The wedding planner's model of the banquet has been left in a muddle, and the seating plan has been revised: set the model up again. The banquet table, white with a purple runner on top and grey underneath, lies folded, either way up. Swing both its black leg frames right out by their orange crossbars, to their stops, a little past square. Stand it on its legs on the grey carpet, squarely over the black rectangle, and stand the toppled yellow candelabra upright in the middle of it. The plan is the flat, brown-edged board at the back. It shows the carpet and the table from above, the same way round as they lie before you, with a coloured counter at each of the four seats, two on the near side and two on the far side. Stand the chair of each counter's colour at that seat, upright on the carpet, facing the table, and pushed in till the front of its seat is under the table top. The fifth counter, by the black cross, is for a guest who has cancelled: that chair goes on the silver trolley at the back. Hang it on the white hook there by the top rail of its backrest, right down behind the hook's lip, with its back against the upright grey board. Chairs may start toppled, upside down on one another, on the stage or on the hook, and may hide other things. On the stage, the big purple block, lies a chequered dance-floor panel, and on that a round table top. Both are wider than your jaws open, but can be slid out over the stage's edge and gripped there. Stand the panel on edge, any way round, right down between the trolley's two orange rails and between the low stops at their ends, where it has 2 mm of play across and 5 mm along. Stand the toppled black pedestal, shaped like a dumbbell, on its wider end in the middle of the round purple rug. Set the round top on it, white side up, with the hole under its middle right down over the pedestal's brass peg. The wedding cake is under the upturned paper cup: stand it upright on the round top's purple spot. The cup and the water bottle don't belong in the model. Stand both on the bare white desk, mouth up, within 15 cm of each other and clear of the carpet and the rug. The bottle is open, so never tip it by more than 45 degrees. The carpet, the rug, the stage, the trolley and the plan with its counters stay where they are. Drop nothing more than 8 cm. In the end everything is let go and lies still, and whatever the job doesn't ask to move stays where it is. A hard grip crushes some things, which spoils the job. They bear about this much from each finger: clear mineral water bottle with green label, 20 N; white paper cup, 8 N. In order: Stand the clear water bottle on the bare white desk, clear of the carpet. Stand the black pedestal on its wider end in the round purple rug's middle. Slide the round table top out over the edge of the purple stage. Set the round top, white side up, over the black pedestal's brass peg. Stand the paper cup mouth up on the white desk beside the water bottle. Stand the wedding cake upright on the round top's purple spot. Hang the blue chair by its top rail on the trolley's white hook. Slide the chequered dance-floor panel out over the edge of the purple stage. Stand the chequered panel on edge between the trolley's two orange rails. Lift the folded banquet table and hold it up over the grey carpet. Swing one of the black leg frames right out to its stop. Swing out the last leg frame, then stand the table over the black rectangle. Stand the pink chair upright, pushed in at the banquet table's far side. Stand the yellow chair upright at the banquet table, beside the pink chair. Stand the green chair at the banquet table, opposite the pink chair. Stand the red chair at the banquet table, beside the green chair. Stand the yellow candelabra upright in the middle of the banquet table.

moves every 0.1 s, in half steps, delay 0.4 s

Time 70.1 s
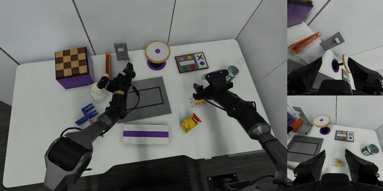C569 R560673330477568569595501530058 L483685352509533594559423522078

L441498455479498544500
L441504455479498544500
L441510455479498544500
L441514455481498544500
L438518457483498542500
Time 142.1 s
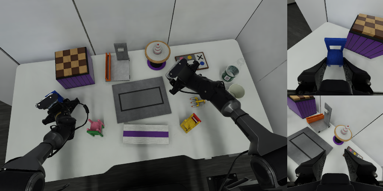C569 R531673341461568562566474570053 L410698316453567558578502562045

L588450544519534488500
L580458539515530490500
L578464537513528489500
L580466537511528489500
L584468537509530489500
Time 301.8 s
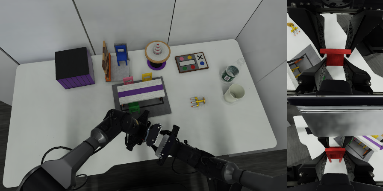C569 R507686277427550546547487588046 L504696282537593501456518412046

R500502498500500500504
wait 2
L502498498500500500520
L500500498500500500520
L500498500500500500512
hold
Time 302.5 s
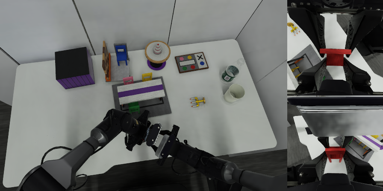C569 R507686277427550546547487588045 L504696282537593501456518412046

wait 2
L492480501
L483460504
L475436505
L469418511
L455418507506490501500
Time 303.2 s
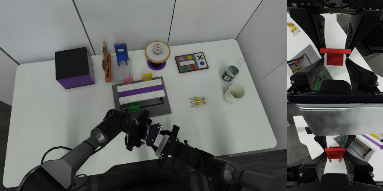C569 R508686277427550546547488587045 L504696282537593500456518412064

L441426504508484501500
R502500516500512502500 L428440498510472501500
R504502535498526504500 L418456491510466503500
R504502537498526504500 L432472493508470503500
R503500543497532506500 L432474495508468503500
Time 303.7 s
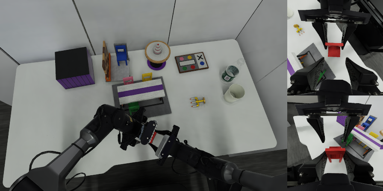C569 R508686277427550546547488587045 L498684282538593500458518411064

R499496546499534508500 L426472496510464501500
R498494540499530506500 L438474499510468501500
R501494544499532508500 L434472499512466501500
R501494546499534508500 L428470496512464501500
R500494540499528506500 L438474499512468501500
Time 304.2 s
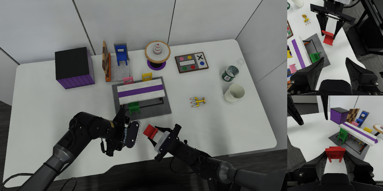C569 R509688282434551556560490579045 L484676278535593511475520405064

R501496542499530508500 L434474499512468501500
R501496546497534508500 L426472496512464501500
R498496538499528506500 L436476497510470501500
R500496540499530506500 L432474495510468501500
R501498542497534508500 L427472490510464503500
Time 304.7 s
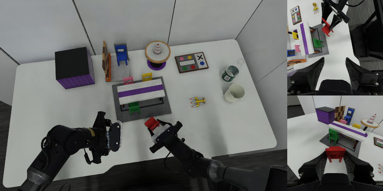C569 R510689291447550569577493564045 L471671276531592523496525403064

R500496538497528508500 L437476491508470503500
R502496538497528508500 L437476491508470503500
R502498536499526506500 L439478491506472503500
R500498536499526506500 L441478491506472503500
R501496530500520504500 L453484493506478503500
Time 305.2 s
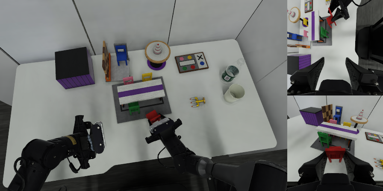C569 R512690299462550578589497545045 L458665274524591535517531407064

R497498528500516504500 L470490497504486502500
R497502528500514504500 L482496500504492502500
R497504530500514504500 L490498501
R499502528500512504500 L492498501
R497500526502510504500 L492496503
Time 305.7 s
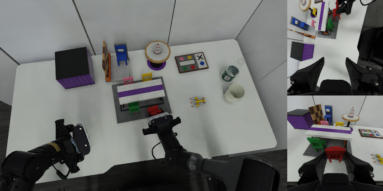C569 R512690305474550583596500529045 L448661272518590541532534412064

R497500526502510504500 L494496503
R497500526502510504500 L496498504
R497500524500510504500 L496498504
R498498518500506504500
R498494514
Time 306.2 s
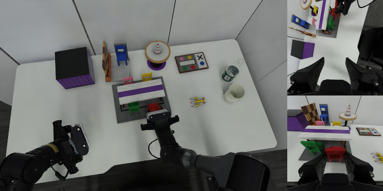C569 R512692309481551584598501522045 L447661271516590541534534412064

R497494510
R495494510
R495494508
R495492508
R495494506
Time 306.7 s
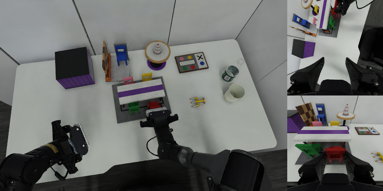C569 R513693311484551585598502518045 L446661272516589542535535413064

R496496504
hold
hold
hold
hold
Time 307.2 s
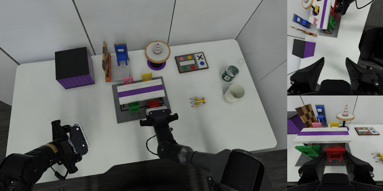C569 R512693312484550585599503517045 L446661272516589543535535413064

hold
hold
R499504506
R499508512
R498512514
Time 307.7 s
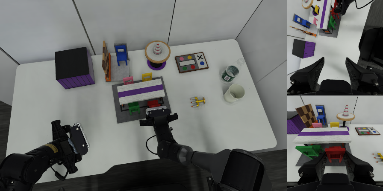C569 R512693312484550585598503517045 L446661272516589543535535413064

R496514514502500500500
R496514514
R496514514
R499510512
R499506508
R502502504
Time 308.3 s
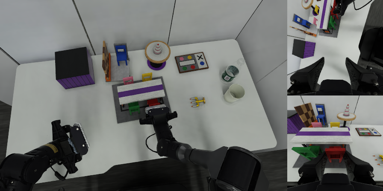C569 R512694314483550585598501518045 L446661272516589543534536413064

hold
hold
hold
hold
hold
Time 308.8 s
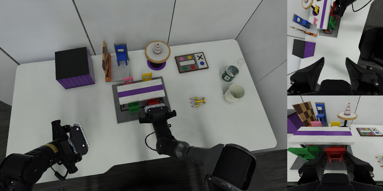C569 R511696316483550585598501519045 L446661272516589543534536413064

hold
R500500500500502500532
R500500500500502498532
R500500500500500498521
hold
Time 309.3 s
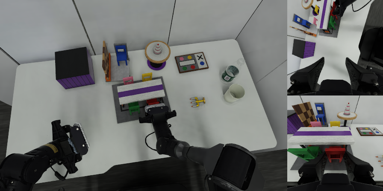C569 R511696316483550585598502518045 L446661272516589543534536413064

hold
hold
hold
R503486472
R506470446500498500500
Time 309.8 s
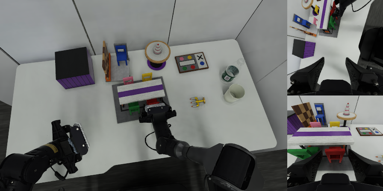C569 R511696316484549585598503517076 L446661272516589543534536413064

R508470447
R508482467
R507494487
R525500493492492495500
R539502492487484491500
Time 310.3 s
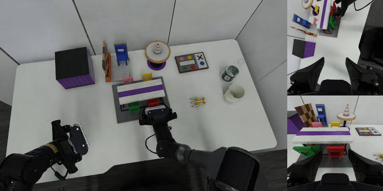C569 R511693312483549585598502518076 L446661272516589543534536413064

R547516497479474486494
R544528501476466483494
R532534498476462481493
R523534492476458481500
R515532488476458481500
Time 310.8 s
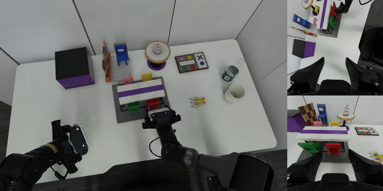C569 R515692309481553583598501522076 L446661272515589543534536413064

R514532483476458481500
R510530481478458479500
R508526483478458479500
R507518487480458480500
R509516489482460480500
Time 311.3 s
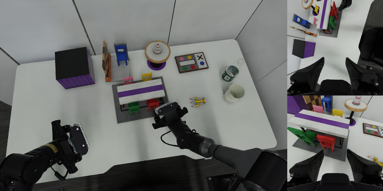C569 R521698310470568567589495545068 L446661272515589543534536413064

R515518490482460478500
R519520490481462476500
R527522489479462472500
R535524490479466472500
R543522493479468470500
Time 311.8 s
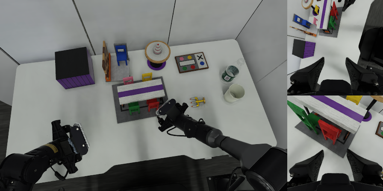C569 R523703307464580547572492568068 L446661272515589543534536413064

R547520495481468470500
R553516498482468466500
R556514500482468466500
R562510505482468464500
R564508507484470462500
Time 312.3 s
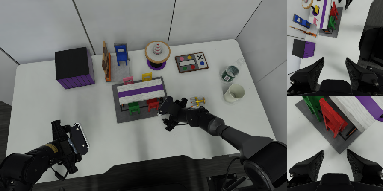C569 R529706306469591529552490585068 L446661272515589543534536413064

R565502511484470462500
R567500513484472460500
R566494519486474458500
R566490523486474458500
R561486529489474457500
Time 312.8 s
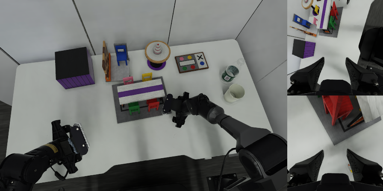C569 R539708308486598515529490595068 L446661272515589543534536413064

R559482531489476457500
R551480532490478459500
R543480527492482463500
R534482522493486469500
R525488513494490477500
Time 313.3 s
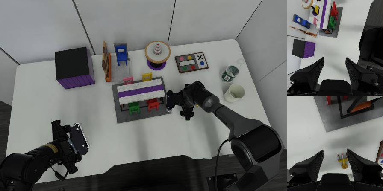C569 R550706315510599508507491599068 L446661272515589543534536413064

R524494505494494479500
R524498501494496481500
R526500499494498481500
R524500499494498483500
R524500499494498483500
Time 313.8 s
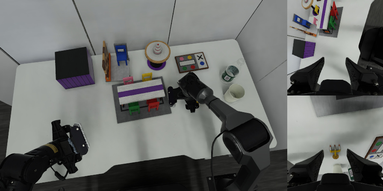C569 R556703321528596508495494600068 L446661272515589543534536413064

R524500499494498483500
R521498496496498485500
R515498496495498489500
R509496495497500494500
R507496495
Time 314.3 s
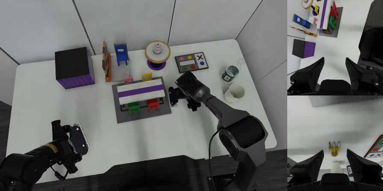C569 R560704323536593506492497600068 L446661272515589543534536413064

R507496493
R507496493
R505498494
R504498496
hold
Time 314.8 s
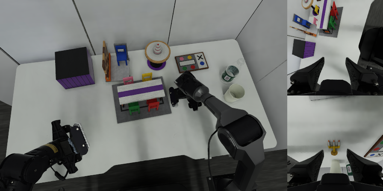C569 R561704323539592506491498600068 L446661272515589543534536413064

hold
hold
hold
R510518501
R520536502
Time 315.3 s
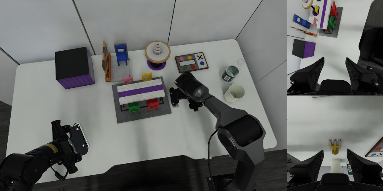C569 R562704322541591505491499600068 L446661272515589543534536413064

R522548502
R526554503
R524548503
R520540502
R514526502
R510516501
R506510499
R506508499
